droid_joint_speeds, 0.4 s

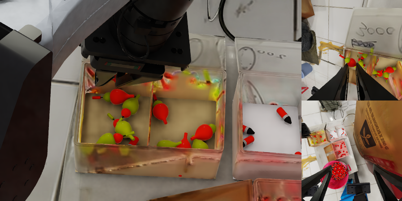R joints 15 78 98 -84 8 13, 279 -181 306, 45 -2 -89, -1 -100 1, 98. L joints -17 142 134 -86 -17 -40, 457 144 80, 2 30 -95, 38 -89 -27, 18. Camera 0 -3 703, 57 13 -81, 30 -95 6

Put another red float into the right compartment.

[0.00, 0.00, 0.00, 0.00, 0.00, 0.00, 0.00, 0.00, 0.00, 0.00, 0.00, 0.00, 0.00, 0.85]
